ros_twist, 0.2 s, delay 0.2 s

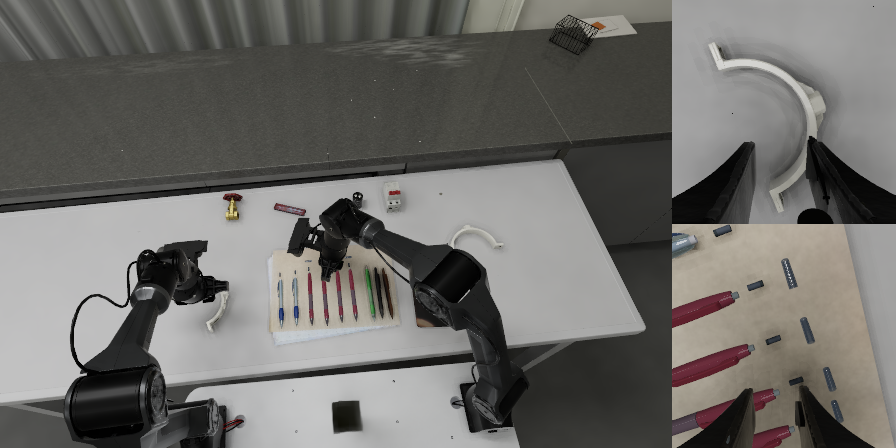R 327 3 48, 4 2 -100, 95 -32 3, 20. L 261 294 87, 27 1 -96, 2 -100 0, 29. Camera -109 9 942, 52 -2 -85, -8 -100 -2

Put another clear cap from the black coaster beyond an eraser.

right_twist: {linear: {x: -0.040, y: -0.092, z: 0.005}, angular: {x: 0.01, y: 0.03, z: -0.46}}
right_gripper: {position: 0.020}
left_twist: {linear: {x: 0.000, y: 0.000, z: 0.000}, angular: {x: 0.00, y: 0.00, z: 0.00}}
left_gripper: {position: 0.030}
